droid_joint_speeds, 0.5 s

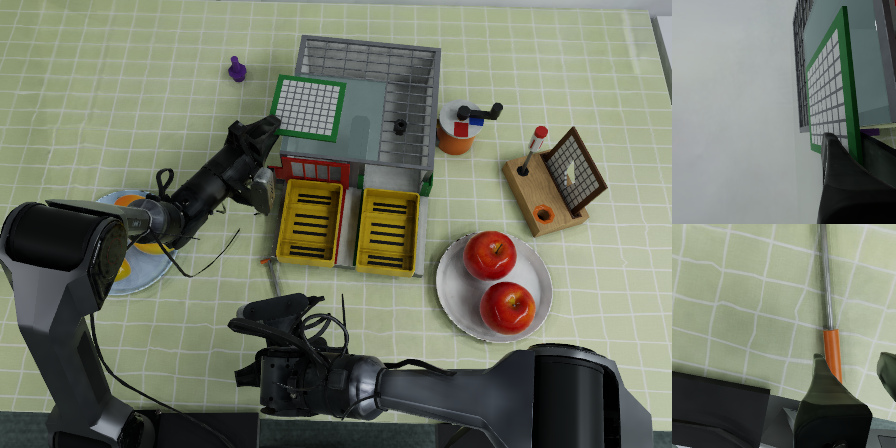R joints 82 104 -73 -17 55 78, 105 63 76, 22 7 -97, 25 -97 -1, 43. L joints -12 116 -46 29 -66 79, 459 119 116, 80 -59 -9, -6 6 -100, 15. Camera -6 0 850, 38 2 -92, 4 -100 0

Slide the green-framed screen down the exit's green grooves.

[0.10, -0.02, 0.09, 0.07, 0.00, -0.03, 0.59, 0.00, 0.00, 0.00, 0.00, 0.00, 0.00, 1.00]
